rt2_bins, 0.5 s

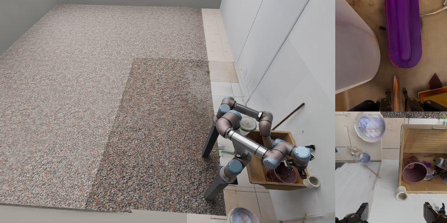R 373 -371 888, 46 0 -89, 0 100 0, 88. L 736 124 27, 7 0 -100, -99 12 -7, 20. Camera -526 -828 2095, -4 60 -80, 100 6 0

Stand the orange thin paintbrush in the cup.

0 128 128 128 128 128 128 0 128 128 124 128 128 128 196
